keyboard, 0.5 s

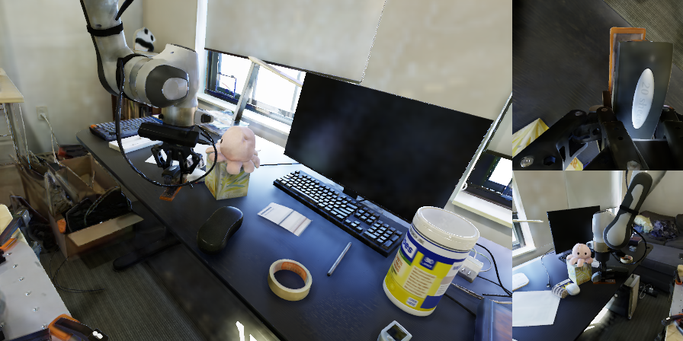R -170 381 687, -2 100 1, -99 -2 10, 33. Camera 466, 7 42 91, 99 -16 0

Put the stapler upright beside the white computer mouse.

> d2 f31 w9 x33
